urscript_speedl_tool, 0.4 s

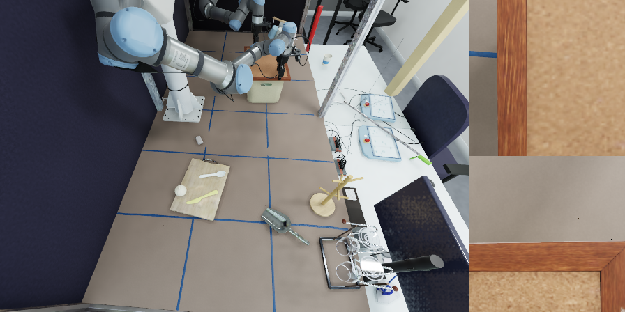R 294 807 1190, 0 99 11, -2 11 -99, 88. L 153 799 1502, 0 99 -12, 0 -12 -99, 88. Camera 1037, 0 83 56, 100 0 0

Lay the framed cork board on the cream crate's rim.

speedl(in_tool([0.000, -0.002, 0.010, 0.00, 0.00, 0.00]), a=5) # right
rq_move(0) # right
speedl(in_tool([0.000, -0.003, 0.010, 0.00, 0.00, 0.00]), a=5) # left
rq_move(0) # left
